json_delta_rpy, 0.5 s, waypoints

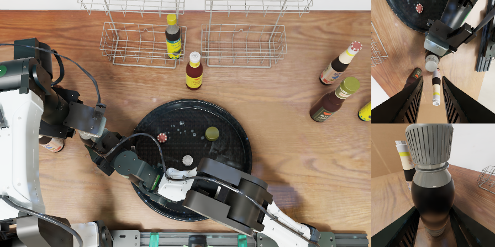R 264 277 98, 58 79 -20, 80 -60 0, 51. L 262 293 227, 4 -2 -100, -98 18 -5, 36. Camera 28 30 896, 34 1 -94, 0 -100 0

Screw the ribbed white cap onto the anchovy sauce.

{"right": {"position": {"x": 1.3, "y": -7.8, "z": 76.7}, "rotation": {"roll": 0.0, "pitch": 0.1, "yaw": -0.2}, "grip": 0.10}, "left": {"position": {"x": -19.2, "y": 42.1, "z": 34.7}, "rotation": {"roll": -8.2, "pitch": -13.0, "yaw": 44.1}, "grip": 0.40}}
